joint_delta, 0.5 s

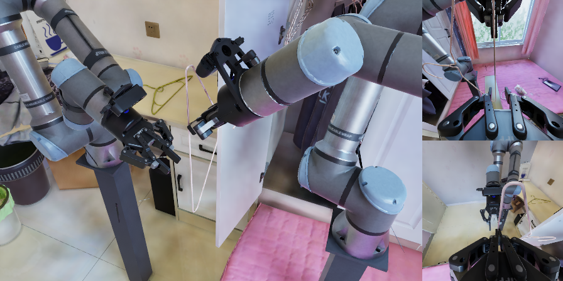R joints 75 -66 -104 -95 45 82, -235 -43 576, 12 70 -70, 99 -17 0, 3. L joints -198 -69 -141 2 99 -4, -232 22 453, -12 -87 -47, -99 15 -2, 37. Camera -686 -273 974, 70 30 -65, 40 -92 0

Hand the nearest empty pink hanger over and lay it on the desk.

R470481501547505459497 L531476499530455513499
